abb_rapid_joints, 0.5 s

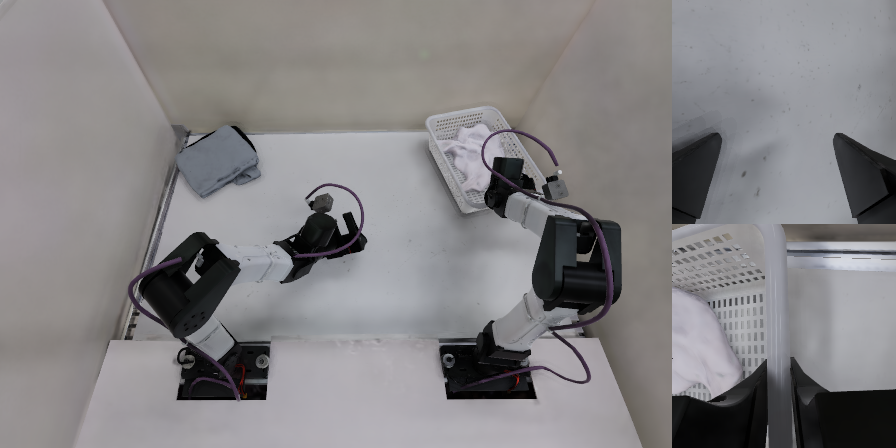R joints -7 98 57 -7 41 64, 406 -439 85, 42 -71 -57, -90 -23 -37, 14. L joints -44 95 39 20 -7 -49, 297 12 49, 66 -48 -58, -8 -81 58, 94. Camera -113 43 857, 50 0 -87, 0 -100 0
T_ROB_R: MoveAbsJ [-6.9,98.4,57.2,-6.9,41.0,63.5], vmax, fine, tool0;
T_ROB_R: g_MoveTo 14.4;
T_ROB_L: MoveAbsJ [-43.9,95.1,39.2,20.5,-6.6,-49.1], vmax, fine, tool0;
T_ROB_L: g_MoveTo 93.6;

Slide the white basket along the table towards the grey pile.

T_ROB_R: MoveAbsJ [-11.0,93.0,48.6,4.5,18.8,39.8], vmax, fine, tool0;
T_ROB_R: g_MoveTo 0.0;
T_ROB_L: MoveAbsJ [-41.8,95.0,45.6,13.2,-5.7,-45.9], vmax, fine, tool0;
T_ROB_L: g_MoveTo 88.6;
